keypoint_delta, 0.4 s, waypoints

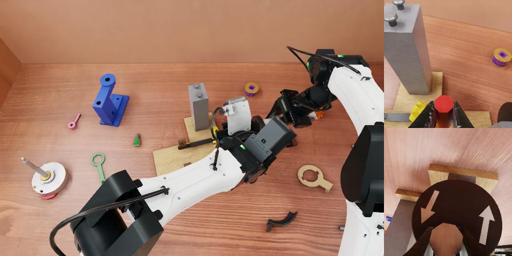R 186 639 376, -58 81 2, 22 18 -96, 21. L 60 587 348, -19 49 85, 97 -1 22, 13. Camera 754, -5 87 49, 100 6 0

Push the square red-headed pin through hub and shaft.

R502500501505504480495496519 L498500503487502496513502502
